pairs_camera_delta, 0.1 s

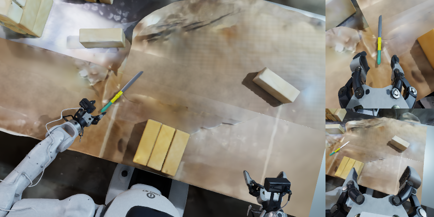R 354 221 841, 2 -78 62, 100 3 0, 120. L -322 0 1190, 52 -53 67, 74 67 -4, 63. Camera 1331, 0 -7 -100

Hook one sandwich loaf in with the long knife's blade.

L: position x=+0 y=-1 z=+19 rotation rx=-0.5 ry=+0.1 rz=+0.6 grip=-9
